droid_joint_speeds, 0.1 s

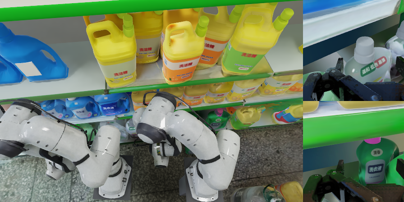R joints 65 55 0 -142 -112 98 14, 348 -45 -73, 96 -10 -25, -10 -99 -1, 88. L joints 79 47 4 -143 -78 111 10, 227 444 -60, 85 -40 -35, -43 -90 -1, 87. Camera -183 47 1138, 49 1 -87, 3 -100 1

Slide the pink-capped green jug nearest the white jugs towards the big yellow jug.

[-0.06, 0.20, 0.04, 0.08, 0.45, -0.19, 0.05, 0.00, 0.00, 0.00, 0.00, 0.00, 0.00, 0.00, 0.00, 0.00]
